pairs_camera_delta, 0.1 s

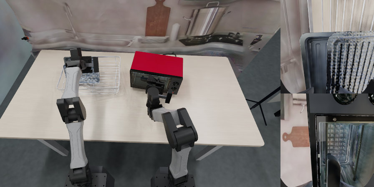R 56 -87 944, 21 -75 63, -4 64 77, 56. L -400 -192 1024, -6 -22 97, 2 97 22, 52. Camera 892, 3 -57 -82

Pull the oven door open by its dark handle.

R: position x=+2 y=+4 z=+9 rotation rx=-1.9 ry=-0.4 rz=-1.4 grip=-9 | L: position x=+3 y=+3 z=+3 rotation rx=-0.8 ry=+0.5 rz=+0.2 grip=+1
